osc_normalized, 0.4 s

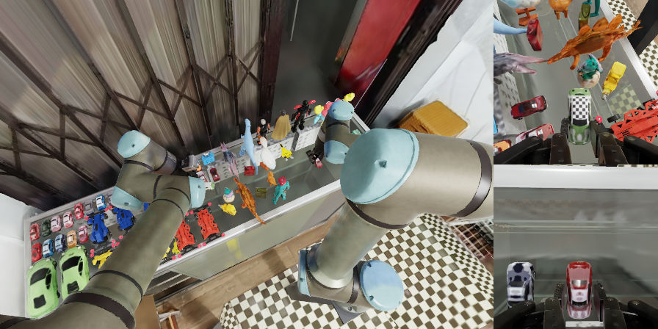R 462 -469 18, 0 0 -100, 0 100 0, 35. L 513 31 111, -14 -38 -91, -94 34 0, 26. Camera 124 18 897, 44 -20 -88, -41 -91 0

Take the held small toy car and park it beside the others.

[0.000, 0.024, 0.105, 0.005, -0.006, 0.022, -0.05, 0.000, 0.000, 0.000, 0.000, 0.000, 0.000, 0.99]
